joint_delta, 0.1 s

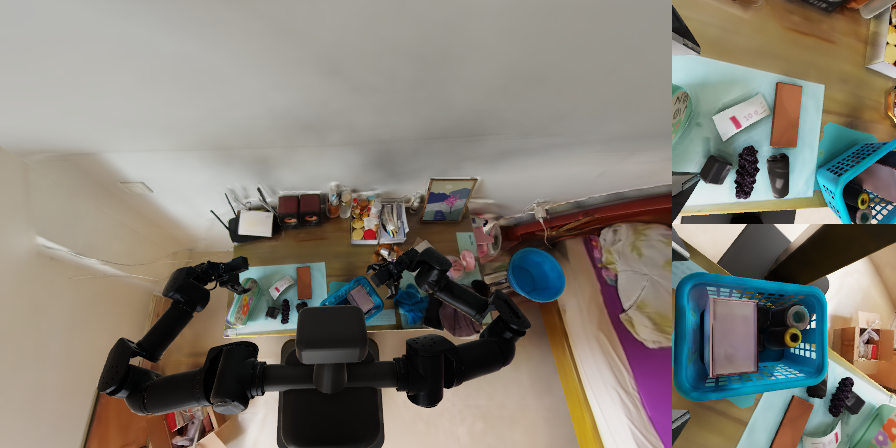R joints -26 -68 50 -124 -4 10 75, 281 -180 229, -28 44 -86, 84 54 0, 106. L joints 28 70 12 -126 13 32 -65, 324 312 240, 8 -49 -87, -99 -17 0, 90. Camera 56 -3 1396, 39 -2 -92, -3 -100 1

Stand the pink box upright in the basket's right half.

done
